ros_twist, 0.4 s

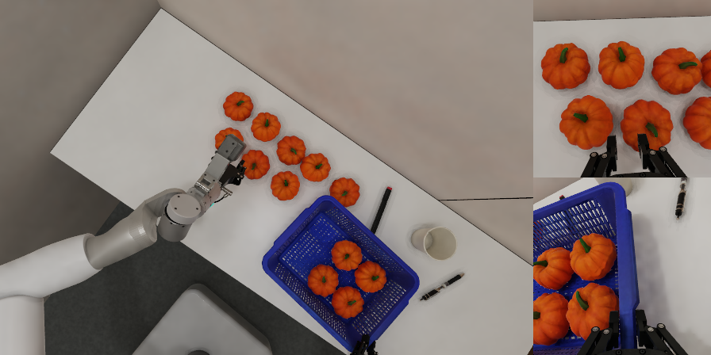R 463 -223 92, 78 19 -59, -6 -92 -38, 17. L 607 321 121, 63 6 -77, 9 -100 -1, 23. Camera 566 191 1012, 6 5 -100, 63 -78 0

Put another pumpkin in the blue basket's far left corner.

right_twist: {linear: {x: 0.000, y: 0.000, z: 0.000}, angular: {x: 0.00, y: 0.00, z: 0.00}}
right_gripper: {position: 0.000}
left_twist: {linear: {x: 0.018, y: 0.071, z: -0.005}, angular: {x: 0.04, y: 0.03, z: 0.02}}
left_gripper: {position: 0.024}
